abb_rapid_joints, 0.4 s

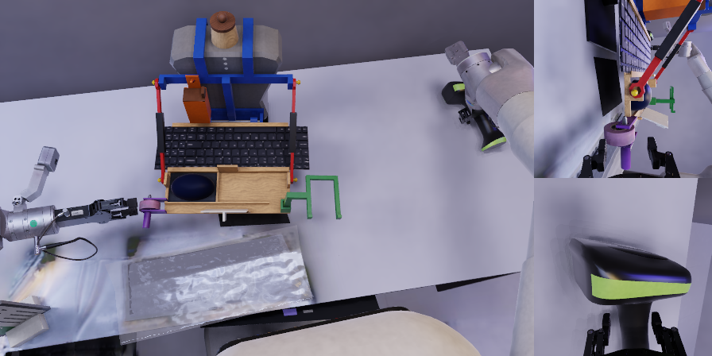R joints 80 39 -133 -32 102 51 -5, 512 -621 37, 10 -52 -85, -1 -85 52, 50. L joints -64 57 97 -52 -90 54 -80, 425 256 114, 6 -95 -30, -7 -30 95, 51. Camera 124 29 848, 38 -9 -92, -22 -98 0
T_ROB_R: MoveAbsJ [80.5,38.5,-133.1,-31.6,102.2,50.7,-5.3], vmax, fine, tool0;
T_ROB_R: g_MoveTo 50.3;
T_ROB_L: MoveAbsJ [-64.0,57.3,96.5,-51.9,-89.8,53.6,-79.6], vmax, fine, tool0;
T_ROB_L: g_MoveTo 50.6;

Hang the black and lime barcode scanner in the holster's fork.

T_ROB_R: MoveAbsJ [82.2,41.2,-128.8,-35.5,99.1,52.8,-8.2], vmax, fine, tool0;
T_ROB_R: g_MoveTo 10.3;
T_ROB_L: g_MoveTo 51.2;
